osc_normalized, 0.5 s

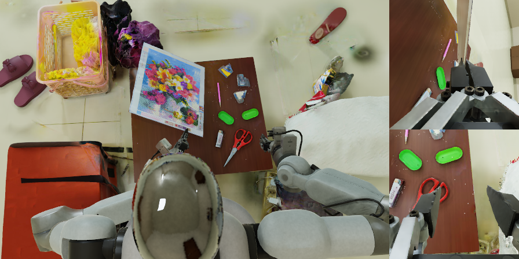R 380 -310 188, 64 3 -77, 2 -100 -3, 49. L 405 5 200, 86 -28 -42, 25 -48 84, 2. Camera 11 -30 1397, 31 0 -95, -3 -100 -1

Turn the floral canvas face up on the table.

[0.000, 0.000, 0.000, 0.000, 0.000, 0.000, -0.06, 0.007, -0.091, -0.146, -0.600, 0.157, 0.257, 1.00]
